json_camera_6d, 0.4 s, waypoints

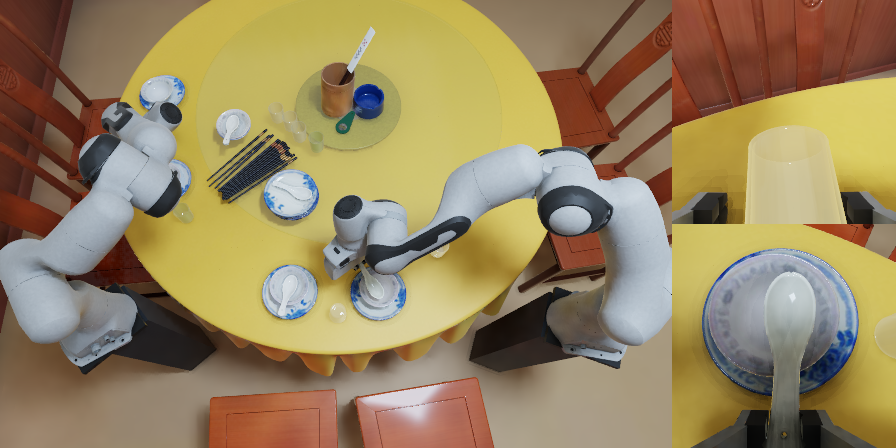R 68 113 1233, 14 54 83, -81 55 -22, 17. L -675 -301 1481, -66 10 75, 28 -89 37, 62. Camera 1264, -1 -39 -92
{"right": {"position": [0.068, 0.113, 1.233], "rotation": [0.575, 0.636, -0.515, -0.806, 0.549, -0.222], "gripper": 0.017}, "left": {"position": [-0.675, -0.301, 1.481], "rotation": [-0.699, -0.452, -0.555, 0.281, -0.886, 0.368], "gripper": 0.062}}

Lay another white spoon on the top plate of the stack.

{"right": {"position": [0.078, 0.104, 1.211], "rotation": [0.570, 0.625, -0.533, -0.806, 0.549, -0.219], "gripper": 0.004}, "left": {"position": [-0.676, -0.301, 1.481], "rotation": [-0.698, -0.451, -0.556, 0.279, -0.887, 0.368], "gripper": 0.039}}
